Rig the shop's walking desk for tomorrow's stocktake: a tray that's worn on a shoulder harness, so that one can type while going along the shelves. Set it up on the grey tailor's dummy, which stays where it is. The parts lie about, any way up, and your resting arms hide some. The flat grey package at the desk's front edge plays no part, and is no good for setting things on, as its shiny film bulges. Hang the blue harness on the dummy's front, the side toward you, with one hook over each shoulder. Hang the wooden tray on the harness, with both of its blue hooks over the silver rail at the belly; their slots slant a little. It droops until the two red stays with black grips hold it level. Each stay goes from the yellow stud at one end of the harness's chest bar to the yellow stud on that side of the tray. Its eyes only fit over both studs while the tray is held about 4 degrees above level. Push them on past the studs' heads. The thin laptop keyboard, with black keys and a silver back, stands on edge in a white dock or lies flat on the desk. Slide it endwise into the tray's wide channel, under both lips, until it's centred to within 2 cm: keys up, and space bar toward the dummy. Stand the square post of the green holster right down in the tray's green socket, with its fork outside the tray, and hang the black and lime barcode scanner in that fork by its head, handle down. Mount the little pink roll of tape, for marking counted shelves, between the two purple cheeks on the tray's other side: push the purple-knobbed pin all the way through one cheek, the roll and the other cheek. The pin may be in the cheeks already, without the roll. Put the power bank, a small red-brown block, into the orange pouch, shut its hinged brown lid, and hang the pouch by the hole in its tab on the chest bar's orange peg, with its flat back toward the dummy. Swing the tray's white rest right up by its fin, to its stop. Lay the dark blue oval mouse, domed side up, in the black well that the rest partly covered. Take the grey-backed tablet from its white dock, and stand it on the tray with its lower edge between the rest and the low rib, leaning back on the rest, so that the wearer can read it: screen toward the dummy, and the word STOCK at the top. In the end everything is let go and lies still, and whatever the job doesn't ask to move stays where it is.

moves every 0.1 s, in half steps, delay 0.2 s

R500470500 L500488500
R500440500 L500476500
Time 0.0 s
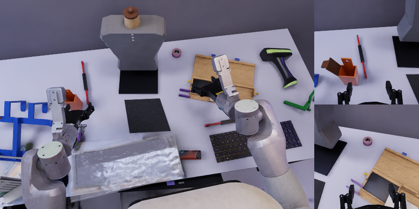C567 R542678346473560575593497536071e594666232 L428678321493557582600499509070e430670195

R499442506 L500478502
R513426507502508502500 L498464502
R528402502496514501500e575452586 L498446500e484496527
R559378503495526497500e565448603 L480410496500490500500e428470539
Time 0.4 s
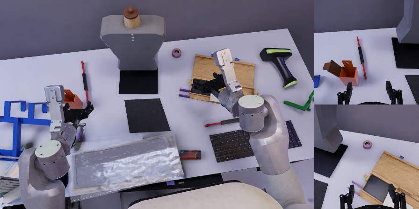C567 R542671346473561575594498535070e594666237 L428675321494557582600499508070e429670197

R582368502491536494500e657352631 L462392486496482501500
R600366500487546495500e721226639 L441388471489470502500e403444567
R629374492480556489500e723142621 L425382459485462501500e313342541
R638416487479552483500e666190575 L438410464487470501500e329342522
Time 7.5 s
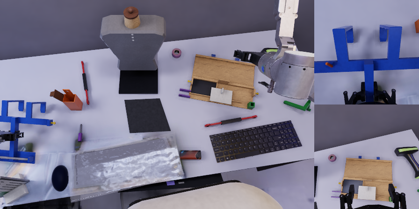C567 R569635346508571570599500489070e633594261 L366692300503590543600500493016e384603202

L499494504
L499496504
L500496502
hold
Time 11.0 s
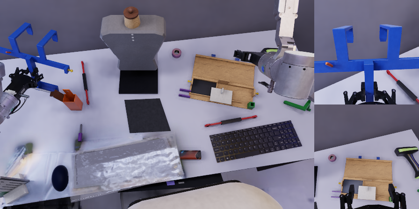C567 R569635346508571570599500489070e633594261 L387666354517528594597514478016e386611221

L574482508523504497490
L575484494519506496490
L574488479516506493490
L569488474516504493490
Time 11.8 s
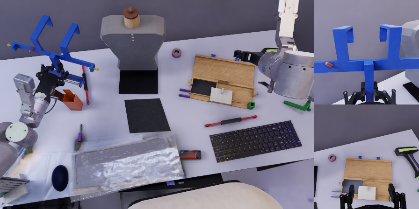C567 R570635346508571570599500489070e633594261 L411659353522501598597514479016e387616222

L546496475505504495490e499514485
L546494479503502495490
L556488480507500497490
L575486476507502495490
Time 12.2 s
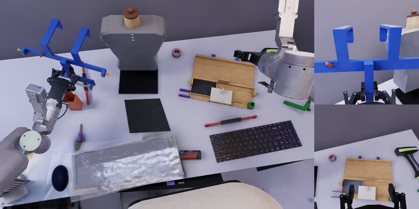C567 R570635346508571570599500489070e633594261 L422657348523494597597513478016e387618220

L555494481503502495490
L556494490501500496490
L563492493500496498490
L583488494499500496490
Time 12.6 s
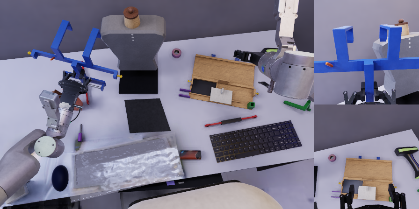C567 R570635346508571570599500489070e633594261 L433654344522490597597512479016e388619221

L561492495
L558490496499498496490e511522515
L564490498499492496490e516530522
L583488494499496494490
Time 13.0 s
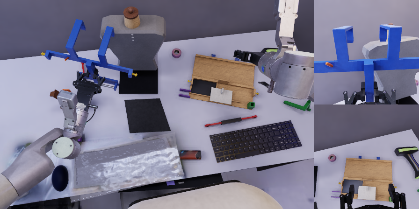C567 R570635346508571570599500489070e633594261 L445653344519490598598510482016e390622225

L561492495
L558490498498496498490
L565490502497490497490
L584484498497496495490
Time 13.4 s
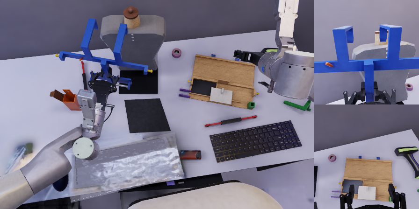C567 R570635346508571570599500489070e633594261 L456651343514491599599507487016e393626231

L562488497497498495490
L543494509497496495490e529526527
L535500518495492497490e531528527
L531500519495492497490
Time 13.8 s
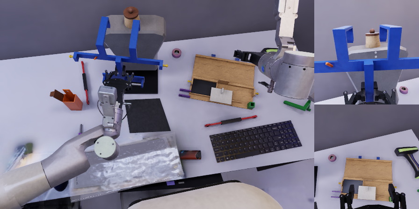C567 R570635346508571570599500489070e633594261 L468649344508493599600504492016e399631239

L528498514497496497490
L520498513497496497490
L516498510
L516496510500498500490
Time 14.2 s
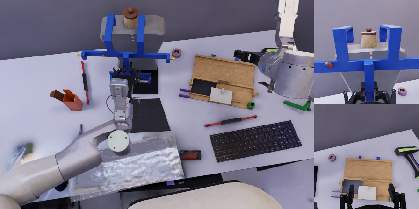C567 R570635346508571570599500489070e633594261 L474650347503497600600501497016e404635244

L512496509498496500490
L514496509e518520504
L514494509498498500490e516522501
L507502504
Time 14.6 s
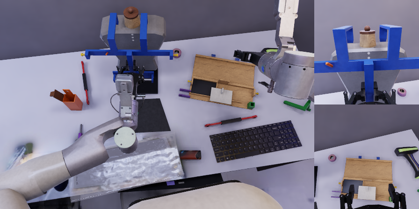C567 R570635346508571570599500489070e633594261 L476650349500499600600500500016e408636247

L504498501
hold
hold
L501500513
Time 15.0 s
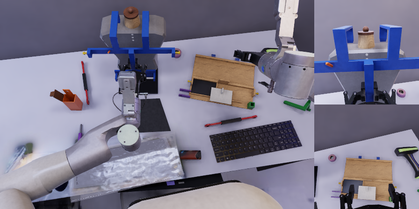C567 R570635346508571570599500489070e633594261 L477649350499500600600500501016e410639247

L500500527
L497500551
L498500565
L496502563e525510516
L497506553e524512511
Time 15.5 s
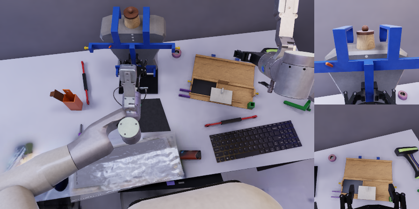C567 R570635346508571570599500489070e633594261 L477651357500501600600500500016e412639249

L495526530
L497536512
L502538502498502500490
L502534498
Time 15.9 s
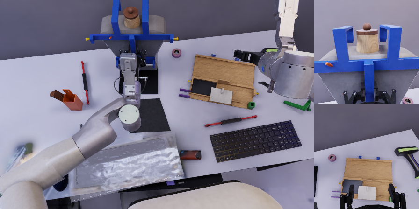C567 R570635346508571570599500489070e633594261 L477653366499500600600500501016e416641252

L500526498
L502516498
L502514498
L502514498
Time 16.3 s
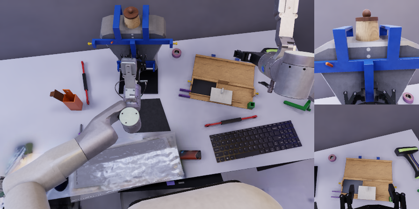C567 R570635346508571570599500489070e633594261 L477659366500501600600500500016e417643251

L502518498
L502516498
L502516498
L502512498
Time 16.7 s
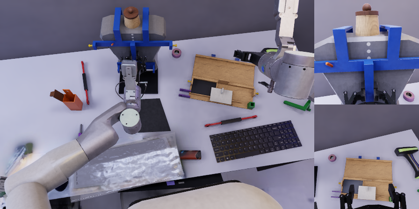C567 R570635346508571570599500489070e633594261 L477661366500501600600500500016e418643251

L502506498
L504502499
hold
hold
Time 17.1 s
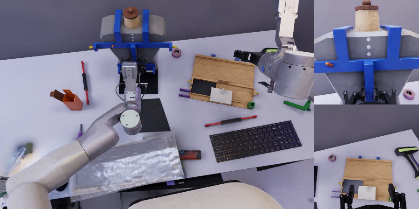C567 R570635346508571570599500489070e633594261 L477663366500501600600500500016e418644251

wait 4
L500500500498500500516
L500500500498500500516
L498500500500500500513
L498502502
L496504501
L498504500
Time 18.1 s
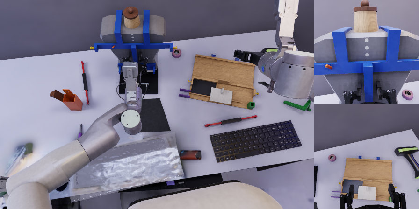C567 R570635346508571570599500489070e633594261 L477663366500501600600499500030e418644251

L498504500
L498504483
L499504469
L497508467
L496508481
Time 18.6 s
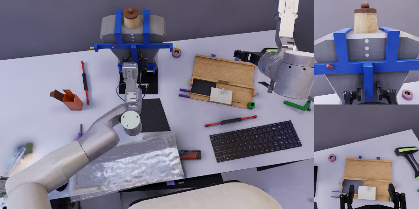C567 R570635346508571570599500489070e633594261 L477662364500500600600499500030e418644250

L495508485
L496506483
L496508481
L496508483
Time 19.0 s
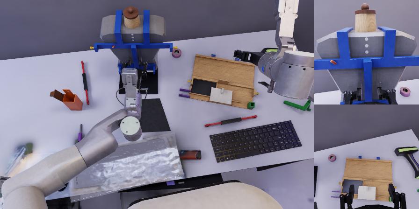C567 R570635346508571570599500489070e633594261 L477662360500500600600499500030e416644248

L496508483
L498508483
L497508487
L495508493
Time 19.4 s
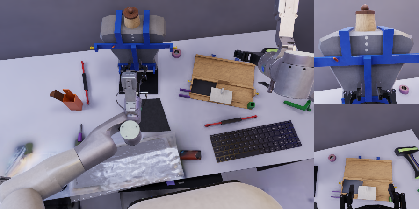C567 R570635346508571570599500489070e633594261 L477662357500500600600499500030e414644247

L495506497
L496506499
L496506499
L496506499
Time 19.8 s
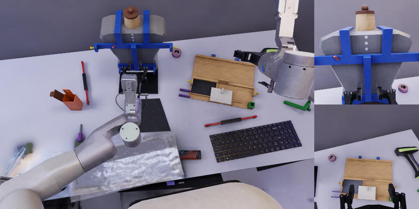C567 R570635346508571570599500489070e633594261 L477662356500500600600499500030e414644246

L496506499
L496506499
L496506499
L496506499
L498504500
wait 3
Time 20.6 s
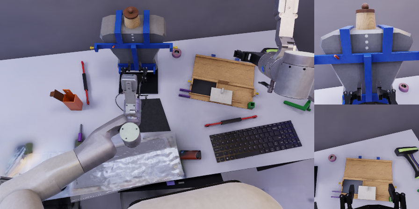C567 R570635346508571570599500489070e633594261 L477663356500501600600500500030e414644246

L483510494494496499511
L465518490488492497511
L446520492483490494507
L437522498481488494500
L447514501486490497500
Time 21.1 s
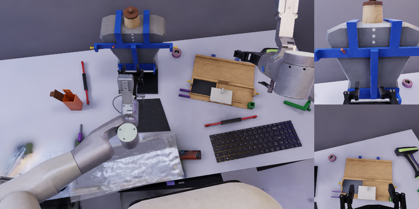C567 R570635346508571570599500489070e633594261 L472666355496508600600498504040e412644245

L450516505484488497500
L440520511481486494500
L433518514481486494500e490500488
L433522516480486496500e494502490
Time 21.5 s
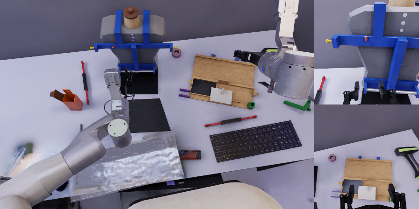C567 R570635346508571570599500489070e633594261 L461672355488522597599496513041e408642242

L435530514479484493500
L442528514481486494500
L442528514480486496500
L442534514479484495500
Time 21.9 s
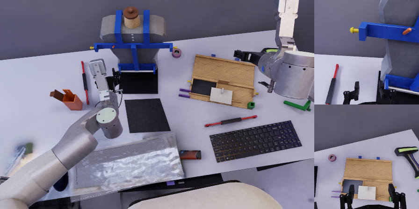C567 R570635346508571570599500489070e633594261 L448679357480538590597495524041e407642241

L450530514482486496500
L455532510483486494500
L453538508479486493500
L455534509480486496500
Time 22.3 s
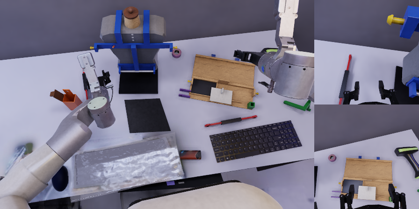C567 R570635346508571570599500489070e633594261 L437687359473553581594496535041e408641243

L474512509490492498500e513508507
L481510504495494497500e510508502
L480522500491492494500
L478522499491494496500
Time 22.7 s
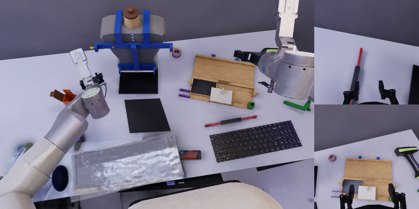C567 R570635346508571570599500489070e633594261 L429693359468562572591498542041e410641245

L483512502494496499500
L487508501494496499500
L491506502495496497500
L493504503
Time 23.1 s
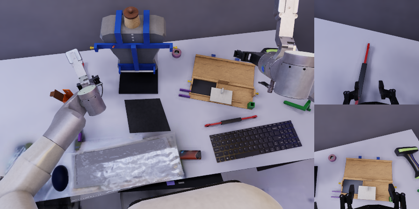C567 R570635346508571570599500489070e633594261 L424698358466567566589499546041e411642246

L491504502498498500500
L491508502496496499500
L493506503
hold
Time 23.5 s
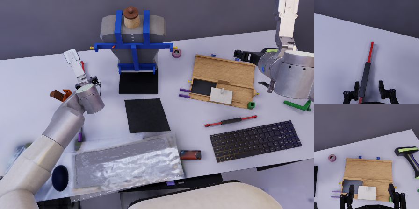C567 R570635346508571570599500489070e633594261 L422700358466570563588500548041e411641246

L502496502
L502496502
L502496502
L502496502
L502496502
L502496502
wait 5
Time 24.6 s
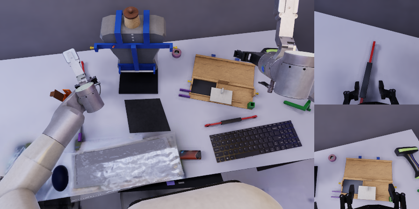C567 R570635346508571570599500489070e633594261 L422700358465570562587500549041e412641247

L494512511
L485524521
L485528521
L487526520
L490522518
L490522518
